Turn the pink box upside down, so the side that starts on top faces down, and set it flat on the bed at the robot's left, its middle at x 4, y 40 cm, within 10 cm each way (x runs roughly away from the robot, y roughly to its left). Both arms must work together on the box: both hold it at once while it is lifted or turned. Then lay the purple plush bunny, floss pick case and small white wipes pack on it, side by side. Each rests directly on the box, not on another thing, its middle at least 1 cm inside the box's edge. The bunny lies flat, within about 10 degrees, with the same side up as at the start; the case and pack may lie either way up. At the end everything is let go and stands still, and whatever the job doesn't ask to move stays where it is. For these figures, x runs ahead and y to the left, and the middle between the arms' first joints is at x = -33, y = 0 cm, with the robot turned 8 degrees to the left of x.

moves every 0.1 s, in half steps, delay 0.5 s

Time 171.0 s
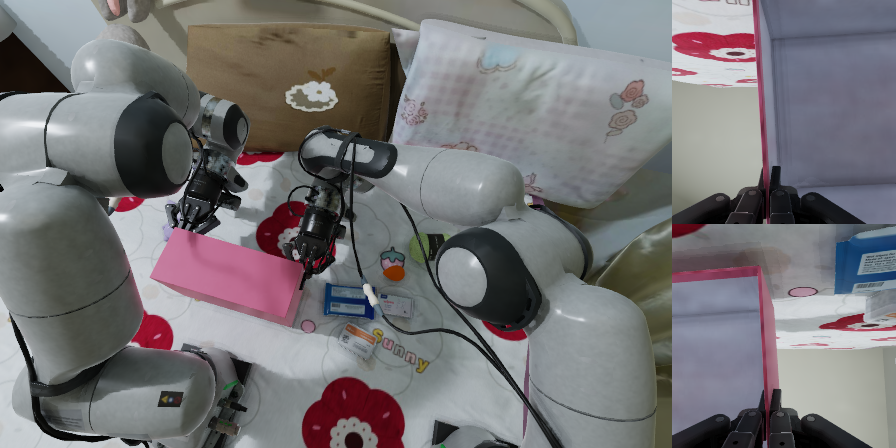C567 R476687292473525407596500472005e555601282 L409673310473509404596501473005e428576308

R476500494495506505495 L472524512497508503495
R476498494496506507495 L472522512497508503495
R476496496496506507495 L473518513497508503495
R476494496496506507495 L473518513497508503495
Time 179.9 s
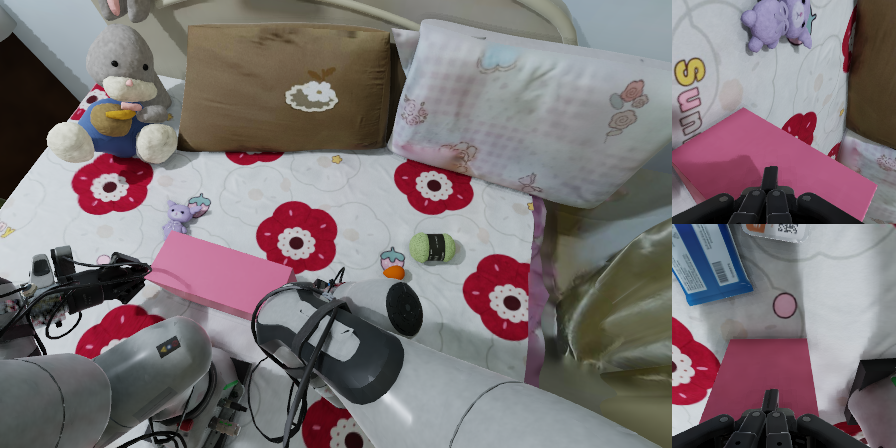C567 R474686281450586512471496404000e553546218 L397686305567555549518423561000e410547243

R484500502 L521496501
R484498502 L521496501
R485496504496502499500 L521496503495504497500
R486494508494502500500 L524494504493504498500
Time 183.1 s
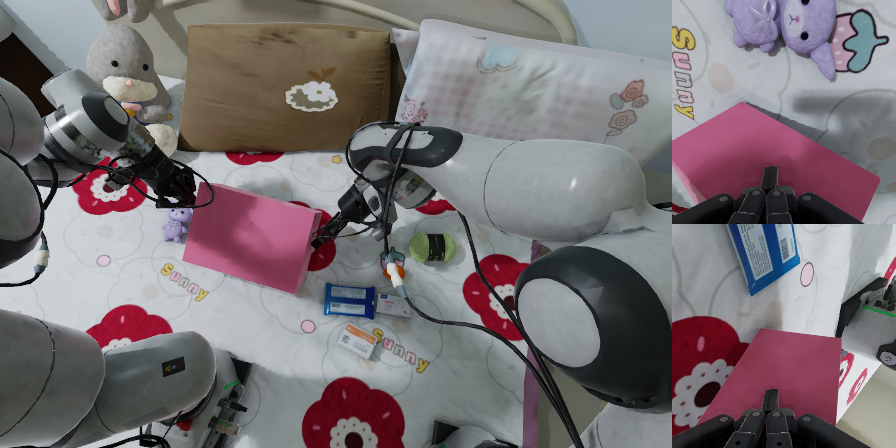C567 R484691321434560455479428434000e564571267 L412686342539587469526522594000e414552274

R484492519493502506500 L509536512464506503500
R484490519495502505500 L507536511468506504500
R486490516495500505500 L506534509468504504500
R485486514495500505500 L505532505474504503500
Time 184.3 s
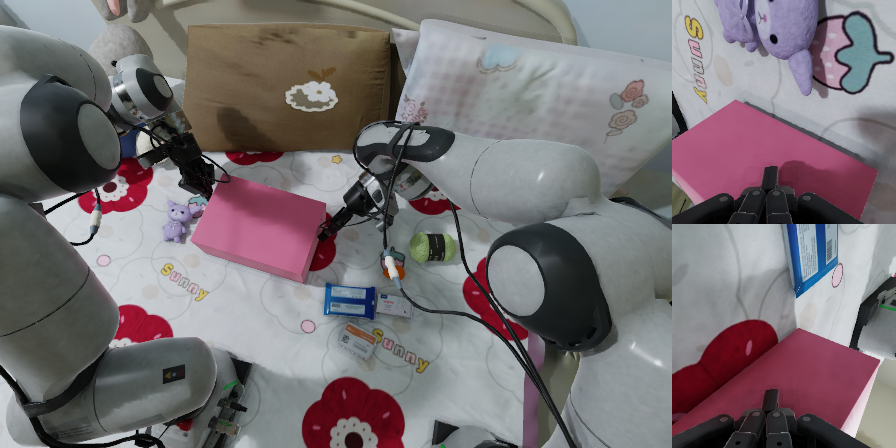C567 R486702329433558453479425437000e564583275 L416696352533572439522556580000e411570302

R487482507 L500520492485504500500
R487482506 L499520490485504500500
R487482506 L500520492485504500500
R487482506 L500522492488504501500
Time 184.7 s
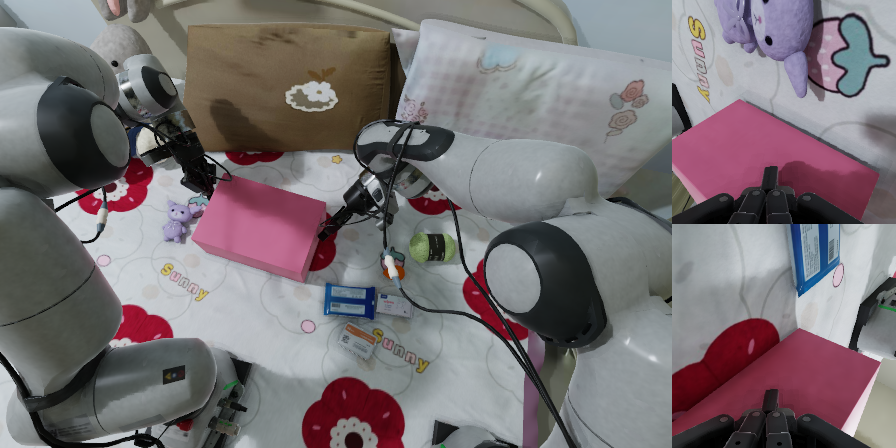C567 R486702329433557452480424437000e564585276 L416697353532570436522560577000e411573305

R486484504 L501520496492502500500
R486486502 L502514493494502500500
R488490501 L504508493
R488492501 L504506493
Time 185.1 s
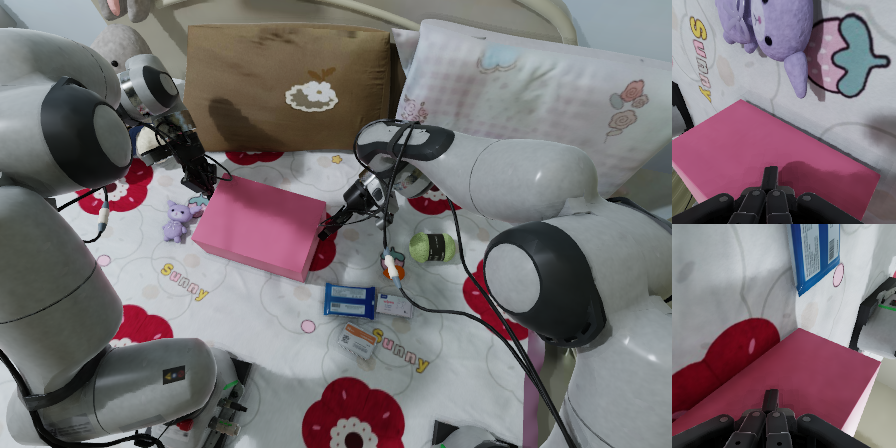C567 R487702330434557452480424438000e564585276 L416697352532569435522561576000e411575306

R489494499 L506506492
R489494499 L506506492
R489494499 L506506492
R489494499 L506506492
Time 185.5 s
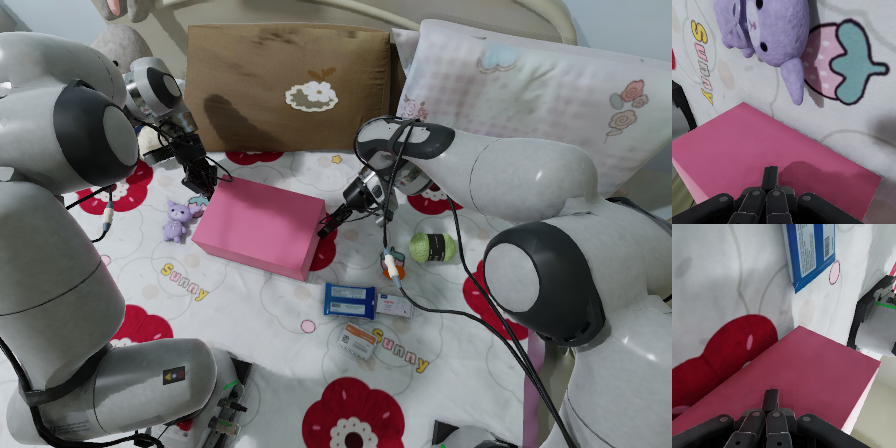C567 R486701330434557451480424439000e564585276 L415699353531567433523563574000e410577308

R489494499 L506506492
R489492499 L506506492
R489492499 L506506492
R489492499 L506506492
R489492499 L506506492
R489492499 L498506492
R489492499 L492504492
R493492496 L476494486
R497494495 L460482482
R507492488 L449468478501508498514
R518490481 L440456477507516496509
R530482471502502501514 L443446480515528494516
R540472463502502499505 L448440483523534492500
R547456452505500495511 L460442484527540491513
R551440443508498492500 L472448480528546490506
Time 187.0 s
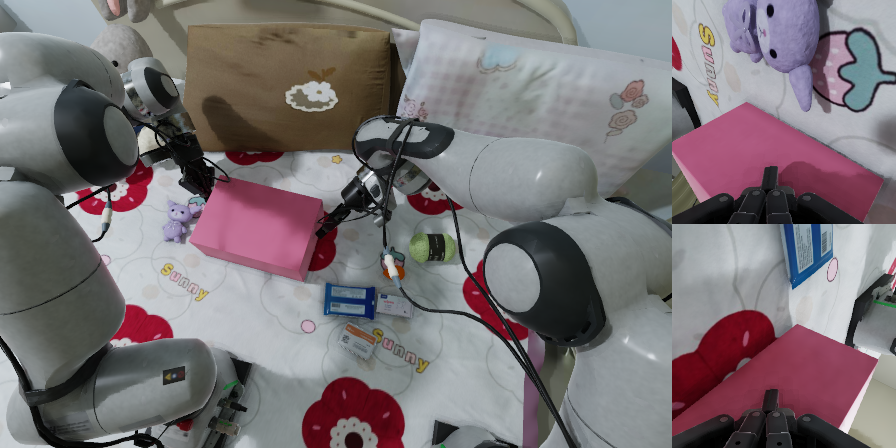C567 R484700330433556451481423439000e564585276 L413697351531566431523565572000e410577308

R551426441513494486512 L480454480528548490513
R549418442518492483506 L483462484530550490507
R553426443523490477513 L481464484530552490514
R559440443525490471507 L477466485533552491507
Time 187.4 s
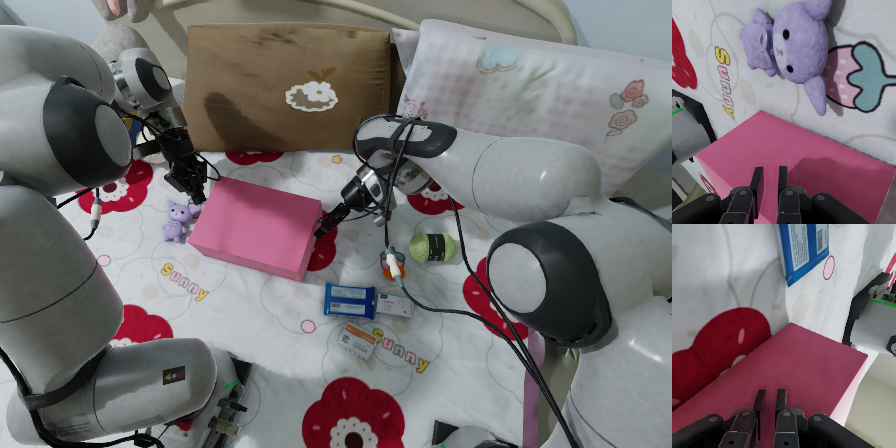C567 R485698330433556451481423439009e565583275 L408691351525568431533561572016e411574305

R567464441527488468513 L471472485533550491513
R572482437528488466506 L467478484532550489507
R584506432528488466512 L460490484532552489513
R595522427528490466507 L456502483530552490507
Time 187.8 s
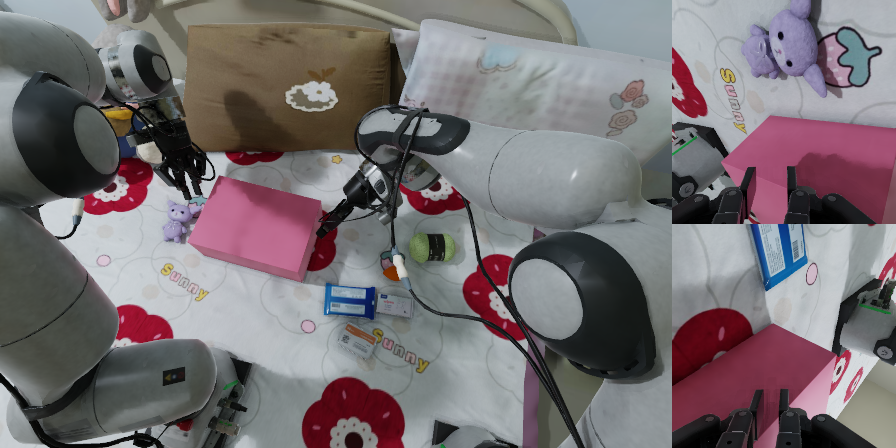C567 R487687326436560452480427435017e565574269 L407684350515574435552551569029e413566298

R604534425530490465513 L454514483530552490513
R610538421531488467507 L455522485530552490507
R613538420531488467513 L455528485530552490513
R613536420531486467507 L455528485531550492507
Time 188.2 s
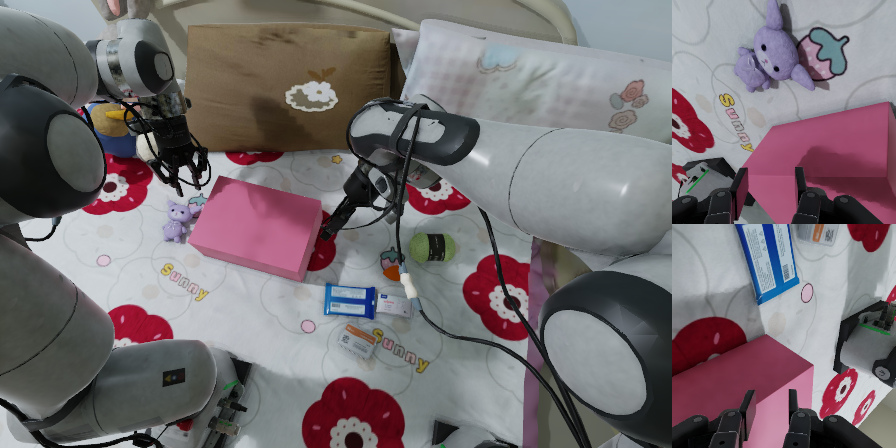C567 R492679321448573457477439424030e564562257 L406680351504583444572537559043e416559289

R613534420531484469513 L455528485531550492513
R613532420531484469507 L455526485531552492507
R613532420531484469513 L457524485530552490514
R613530420531484469507 L457522485530552490507
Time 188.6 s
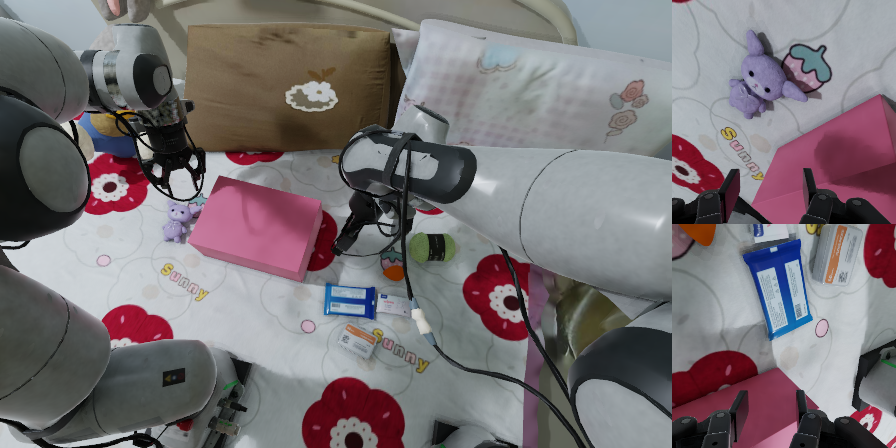C567 R499683315459583463473450417044e563556249 L402682351497588453584527546056e417556283

R613528420531486469513 L457522485531552492520
R608524424528488472507 L457520485529548492513
R591516437523490477506 L462510483524538496513
R582512443520492480500 L465508484522534496500
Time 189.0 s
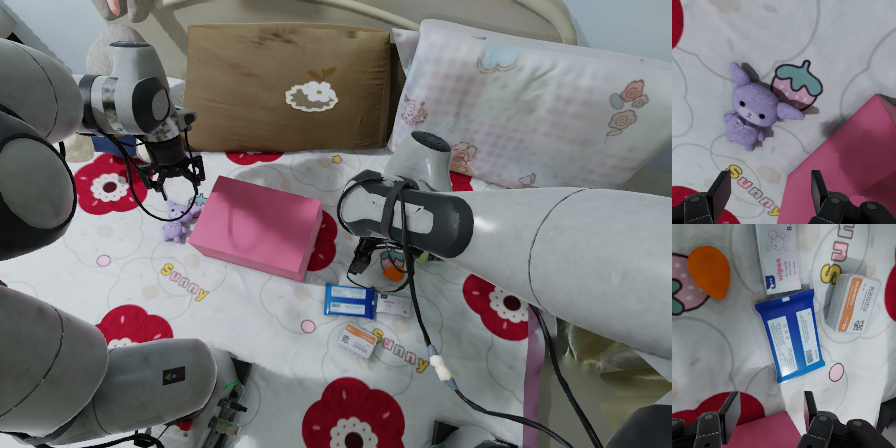C567 R511689306475593474473467409057e562550238 L398688351493594468595516525070e417553278

R576508449518492483500 L466506488522534496500
R570508453516492483500 L468504490520532497500
R561506457513494486500 L470502487518526497500
R556504460513494488500 L474500486516522498500
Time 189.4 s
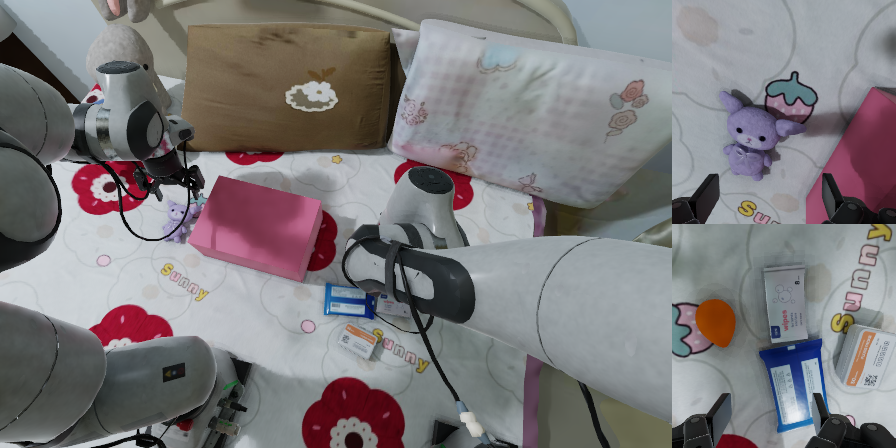C567 R520694299486598483476480405070e561548230 L395693351493598479599509507087e416551274

R550502464511494489500 L476496488516520498500
R550502464511494489500 L479496489516518498500
R548502463511496489500 L479496489516518498500
R545500465510496491500 L480494489514514498500
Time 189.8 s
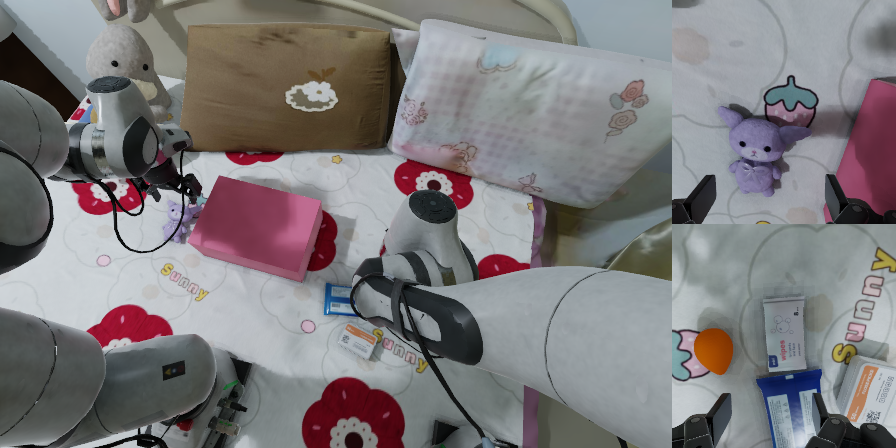C567 R526696295494599490478488403070e562546225 L392696351493599488600506492089e416551272

R545500465510496491500 L482492488512514497500
R547498465510496491500 L482492488514512496500
R543498468508496492500 L485490490512510497500
R540496471507496494500 L485490490512506499500
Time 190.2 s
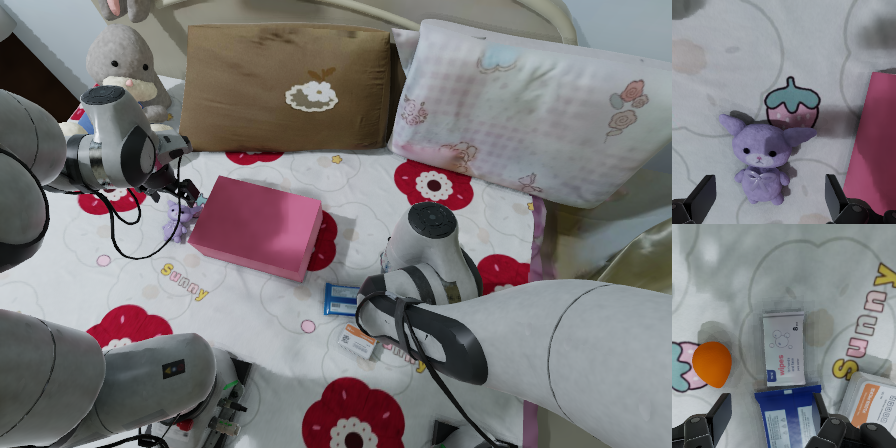C567 R529697293497600492479492403070e562546224 L391697351494599492599505485089e415551272

R537494474507498494500 L487488489510504499500
R536494478505498497500 L489486489508504500500
R536496478505498497500 L489486489508504500500
R535496476505498497500 L487486489508502500500
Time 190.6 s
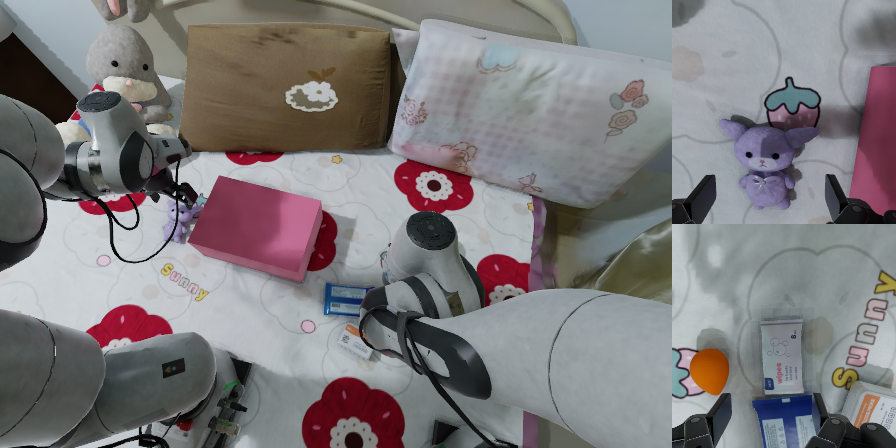C567 R530698292500600495480495402070e562545222 L390698351494600495598505479089e415551272

R535496476505498495500 L489486489506502498500
R530496480 L493490489
R524496488 L497492495
R513498494
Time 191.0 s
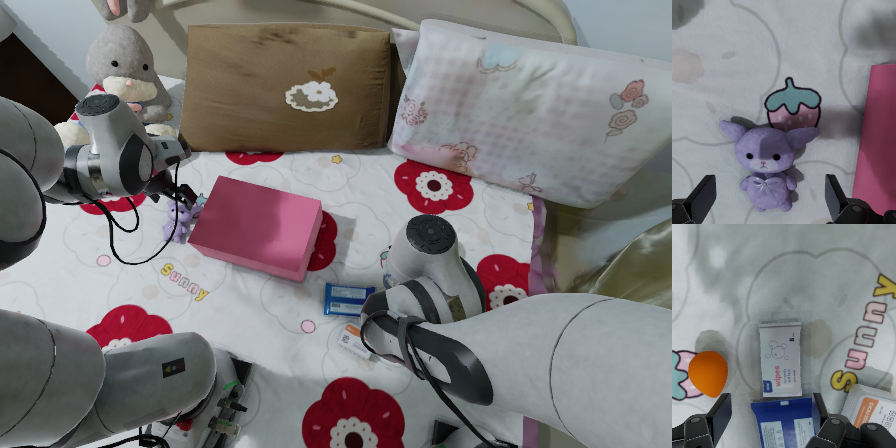C567 R531698291500600495480496402070e562545221 L389699351494600496597505478089e415550272

L503502503
R497504503 L503506505
R495506503 L503506505
R495506503 L503506505
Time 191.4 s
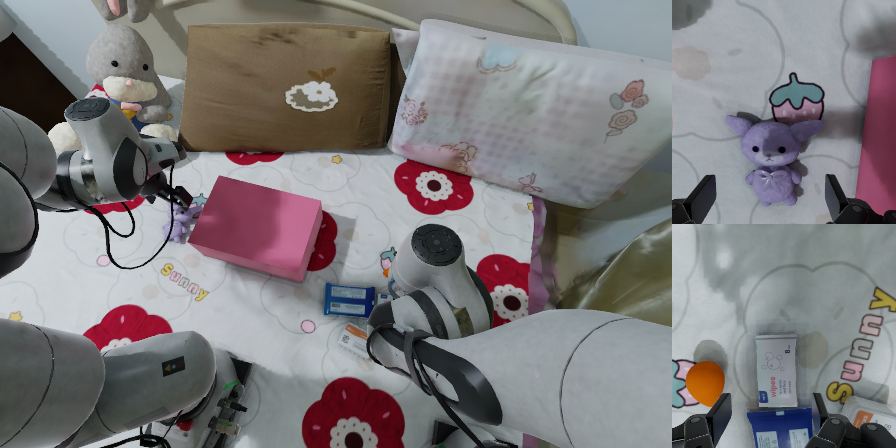C567 R534697289502600498481498402070e562544218 L388697349495600499597505477089e415550269

R495506503 L503506505
R495506503 L503506505
R495506503 L503506505
R495506503 L502506506
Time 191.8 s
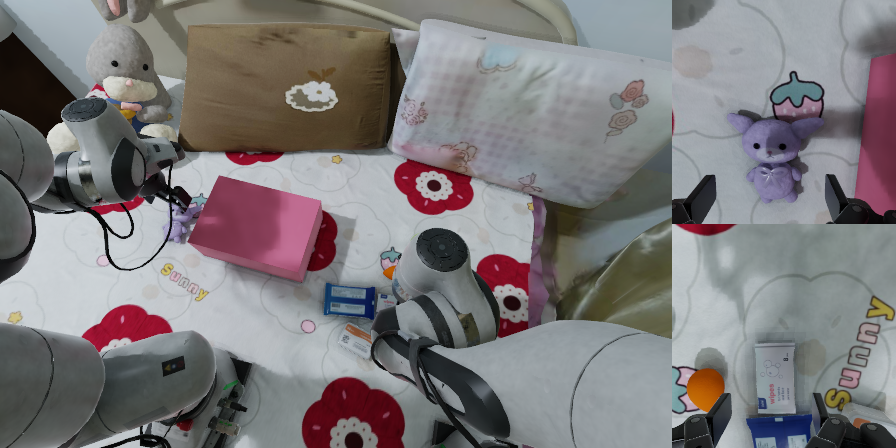C567 R536697288503600498481499402070e562544216 L388696349495600500597505477089e415549268

R495506503 L501506504
R495504503 L499506504
R495502503 L499504504
R497500503 L499502504
L498500507
L498500507
L499500504
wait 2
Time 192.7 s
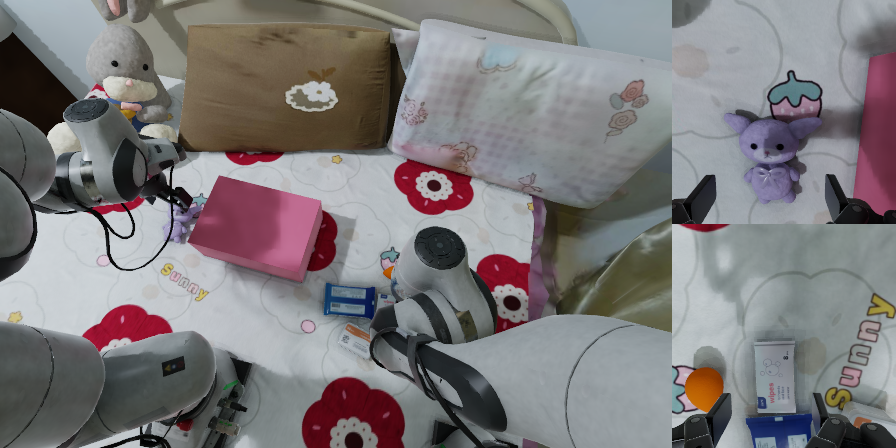C567 R535697288503600498481498402070e562544217 L388697349495600499597505477089e415549268

hold
hold
R501506498 L500506500
R501514498 L498514501
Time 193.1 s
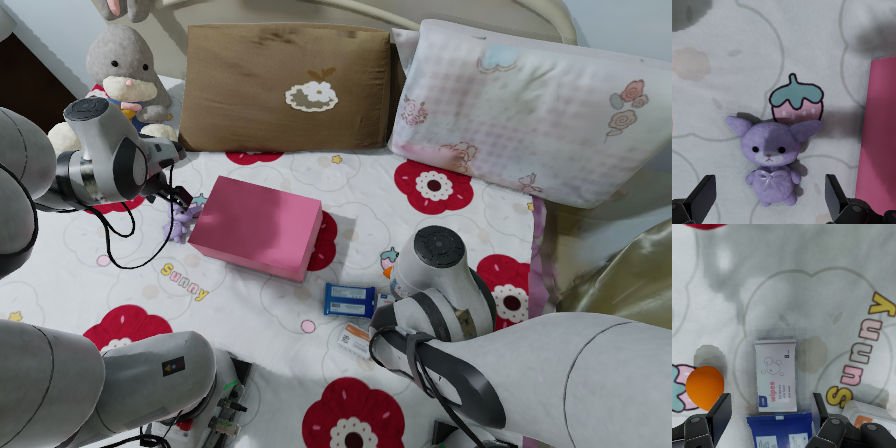C567 R535698289503600498481498402070e562544218 L388697350495600499597505477089e415550269

R499534498 L497534503500504500500
R497554497 L495552503
R497568495 L493564504500506500500
R498572492 L490564503501508502500
R498564494 L488556503499508502500
R499550498 L486542502499508502500
R499538502 L482532503499506504500
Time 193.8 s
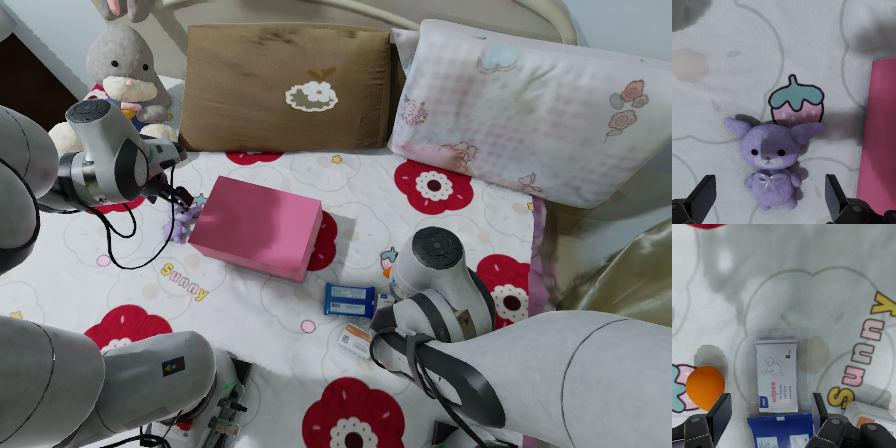C567 R534699289503600498481499402070e562545220 L388699350495600500597505477089e414550271

R497530505 L482524501499506504500
R497526503 L481520499499506504500
R494524502 L483518498499506504500
R492522500 L483516498499506504500
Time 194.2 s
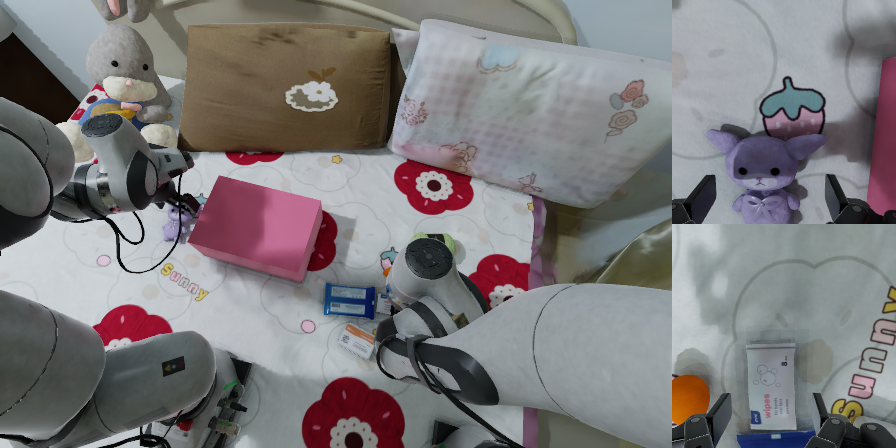C567 R534709287503600498481499402070e562548230 L389709351497600500597503475089e412554279

R491520498 L485516498499506504500
R489520499 L485514498499506504500
R492514500 L485510498499506504500
R492510500 L485506498499506504500
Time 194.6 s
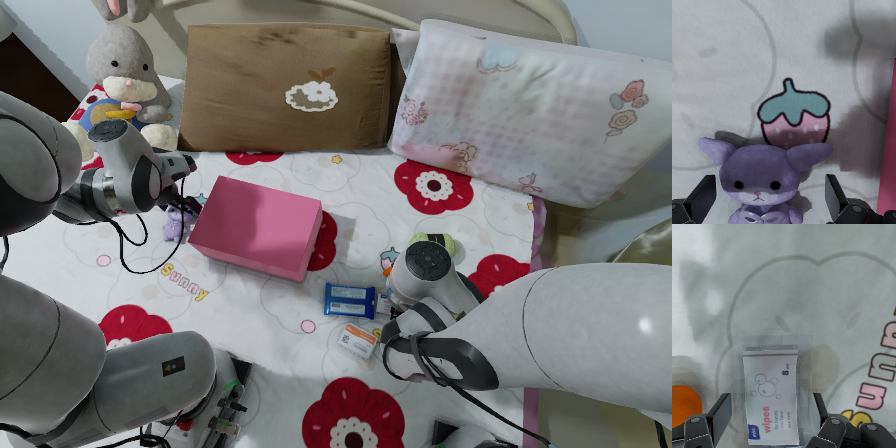C567 R535712288503600498481498402070e562549235 L389712351497600500597503475089e411556282

R492506500 L484502496499506504500
R492504500 L484500496501506504500
R492504500 L484500496501506504500
R494504500 L486500495501504504500
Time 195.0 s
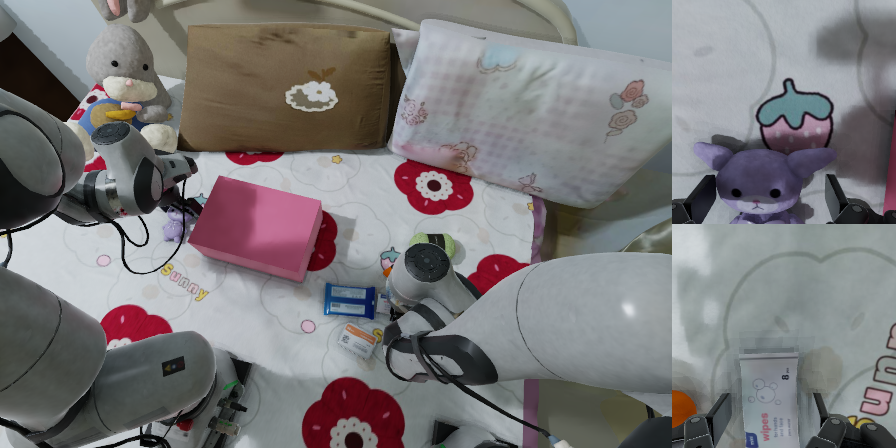C567 R535715288503600498480498402070e562551238 L389715351497600500597503474089e410557284

R494504500 L488500493
R496502499 L494500493
L499500496
L503500497
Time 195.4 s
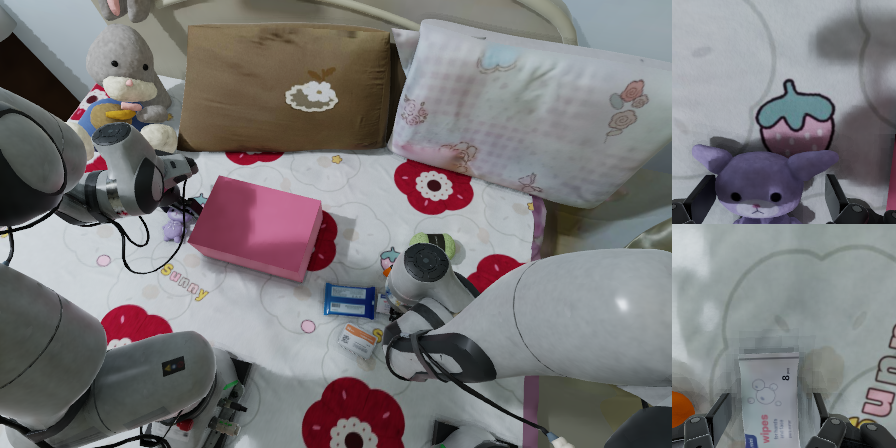C567 R535715288503600498480498402070e562551239 L388715352497600500596503474089e410557285

L503500497
L503500497
L503500497
L503500497
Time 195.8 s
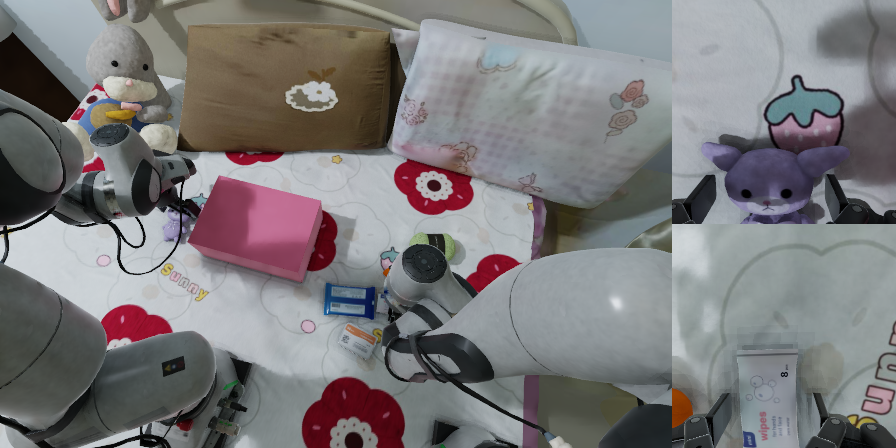C567 R534715288503600498481498402070e561551240 L386715351495600500596505472089e409557285

hold
hold
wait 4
R502500499501500502460 L500498500500500500460
R502500499501500502460 L500498500500500500460
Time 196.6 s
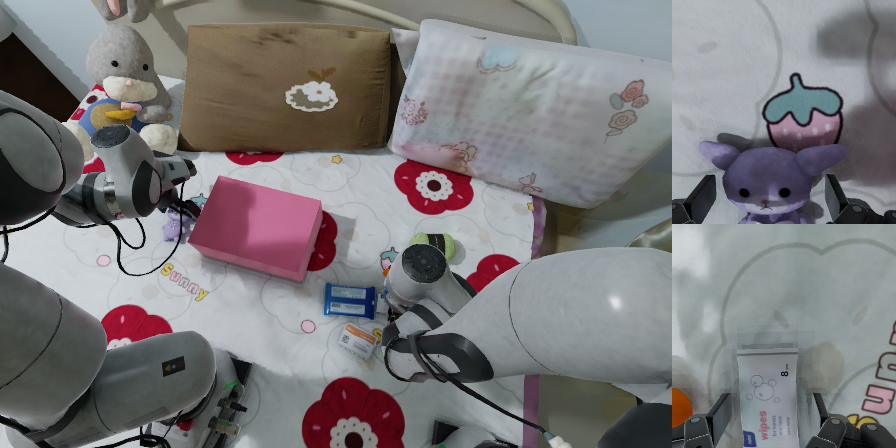C567 R534715288503600498481498402070e561551240 L386715351495600500596505472089e409557285

R502500499498500501460 L500498500500500500460
R501500498498500501460 L500498500500500500460
R503500497498500501460 L499498498498500501460
R503502495498500501460 L499498498498500501460
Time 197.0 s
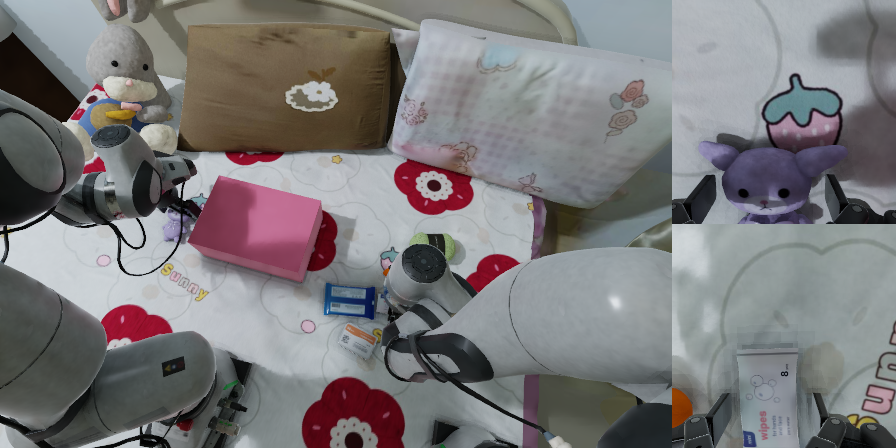C567 R534715288503600498481498402069e561551240 L387715351495600500596505472089e410557285

R503502495498500501460 L499498498498500501460
R501502496
R501502496
R500502494
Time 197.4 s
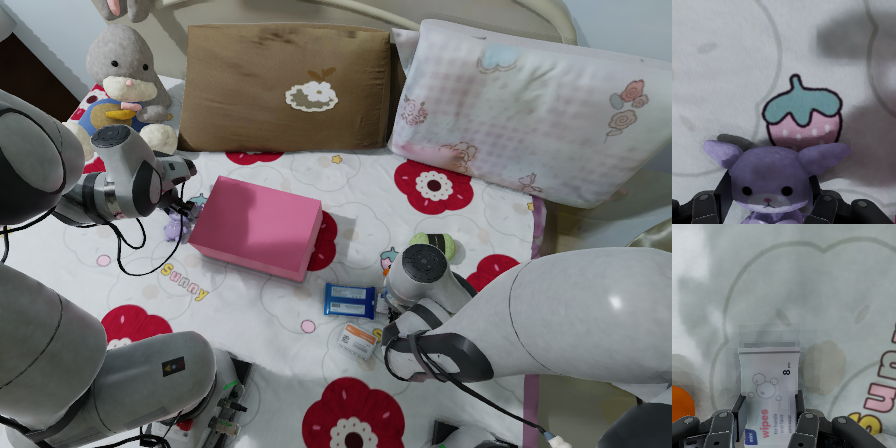C567 R534715288502600498481499402041e561551240 L387715351495600500596505472061e410557285

R500502494
R500494494 L498494501
R500486494 L498490501
R500462494500496500490 L499480502
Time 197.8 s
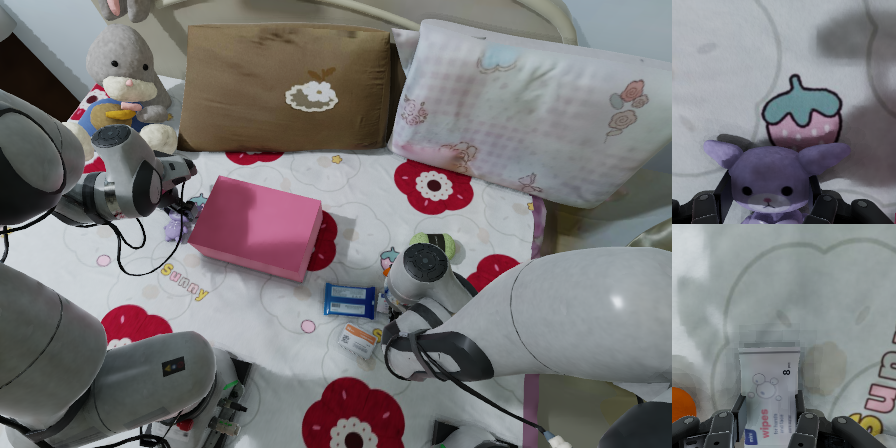C567 R534715289502600498480498402041e561551240 L387715351495600500596505472061e410557285

R501440496499494498490 L499470502
R501412502501486498490 L501452504
R500390508505478497490 L503438503
R489386521508466498490 L509422504
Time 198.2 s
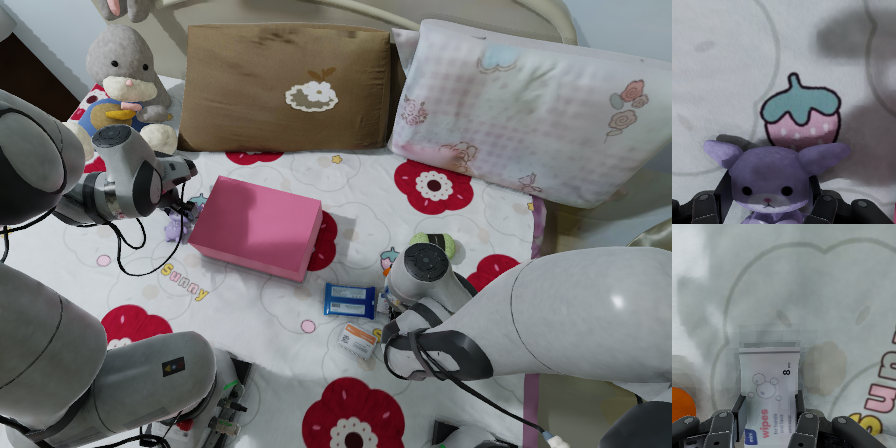C567 R534715288501600497480498402041e562551239 L387715351495600499596505472061e410557284

R479390528510458497490 L515410502
R461408539508452498490 L525402500503500497490
R442422548506448498490 L532396498505500495490
R426434557504446501490 L542394495504500493490
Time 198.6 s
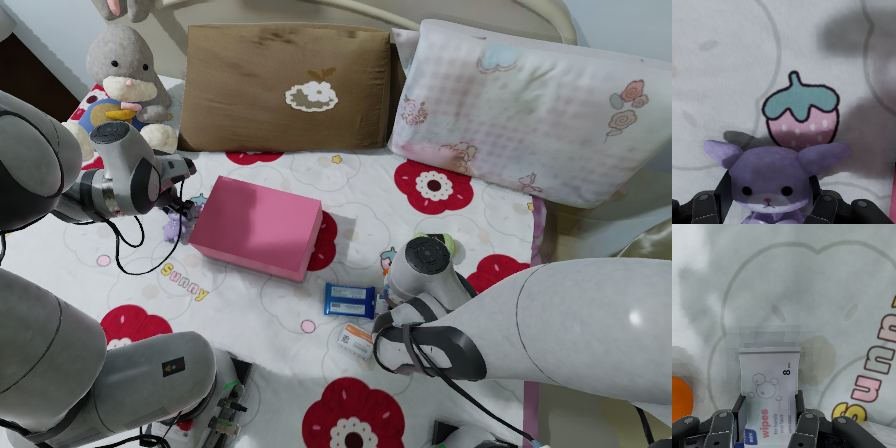C567 R532711287500600494484494401041e562549235 L387713350495600498596505472061e411556282

R417440561502446501490 L547394492504502493490
R415444564502446501490 L555404490504504493490
R414448564502444499490 L561414490504504491490
R414454566502444499490 L572430489504504491490
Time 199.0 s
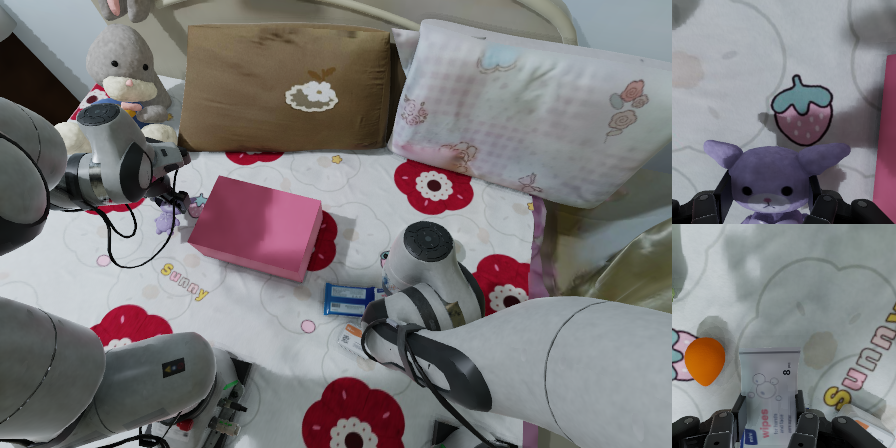C567 R529697291502600497509497400041e561545221 L387700352493600498596506473061e414551272

R415456568502444499490 L580444489504502491490
R417458571501444498490 L593462490504502491490
R420458573501444498490 L601474490504500491490
R420458573501444498490 L609484490502500493490
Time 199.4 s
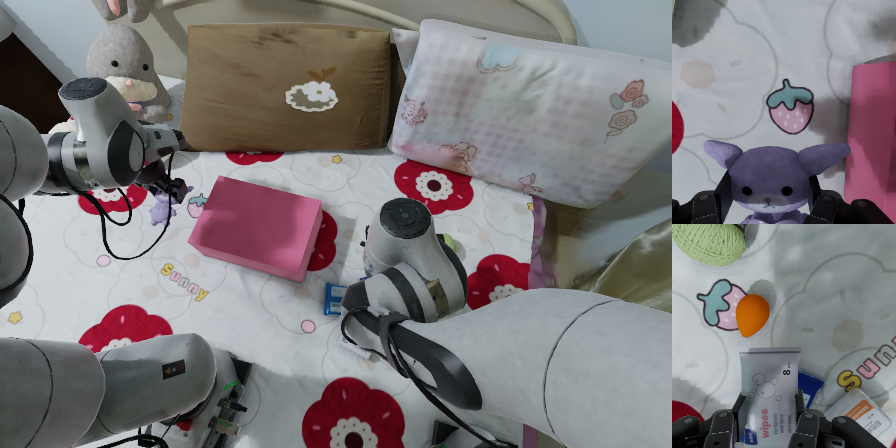C567 R519690297501600498533498406041e560545221 L391687351494600498596506473061e418548262

R418460573501444498490 L613490489502500493490
R441470559503460497490 L585492492502500493490
R440474561503460497490 L580498491504500493490
R438478564505456497490 L577502492504498493490
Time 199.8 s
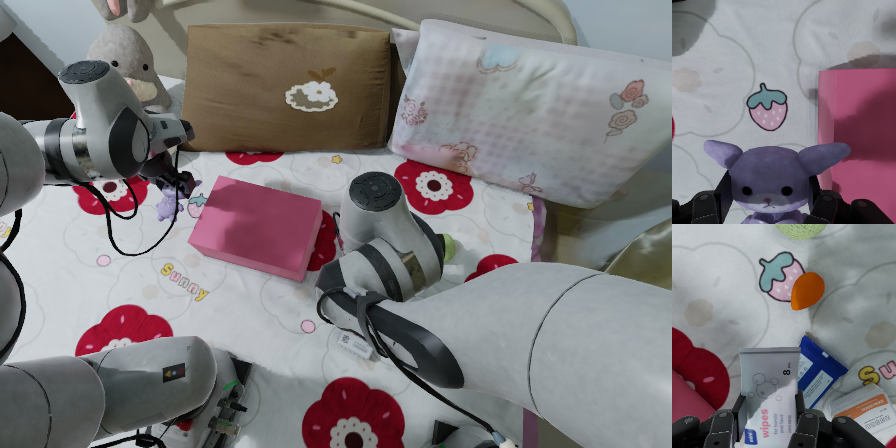C567 R506683305500600498561499421041e559547226 L403678350496600499596504472061e422546253

R426478571505450497490 L577510492504498493490
R417480578505448497490 L579516494504498493490
R436486564503462495490 L560512499504498493490
R438498564503470495490 L546518500504498493490
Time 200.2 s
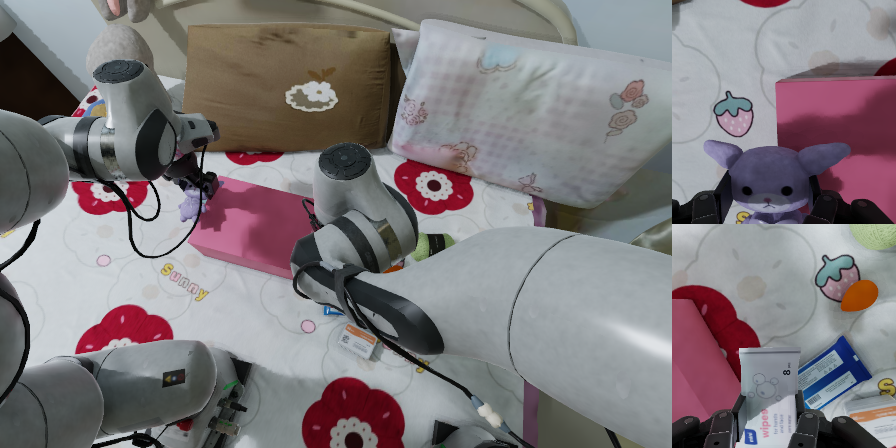C567 R496679312498600498578500437041e557549232 L416678349496600498596503471061e424546251

R444506562503474495490 L536522505504498493490
R453506556505478495490 L531524506504498493490
R458514552505484495490 L527528507504498493490
R467518546505490495490 L525532510504498493490
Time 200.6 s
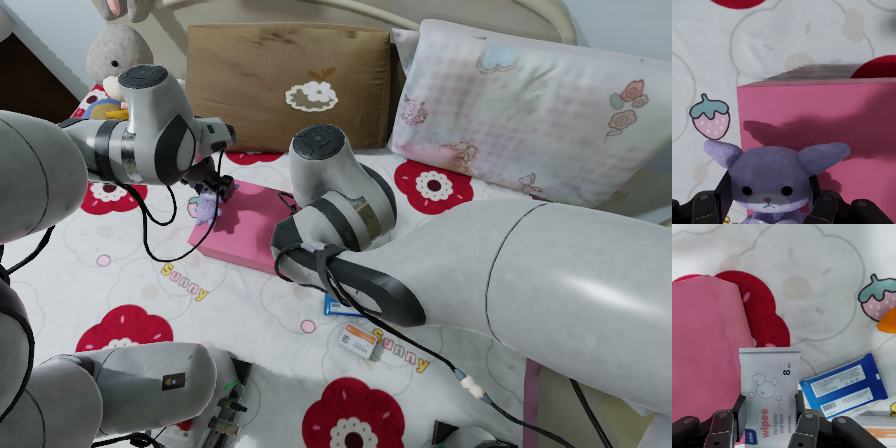C567 R486676318498600498591501458041e556552239 L425680347497600498596502471061e425546250

R474520544507494494490 L521532511502498493490
R483514538507496494490 L521530511502498493490
R491512536507496494490 L520526513502498493490
R496510532509498494490 L520522513502498493490
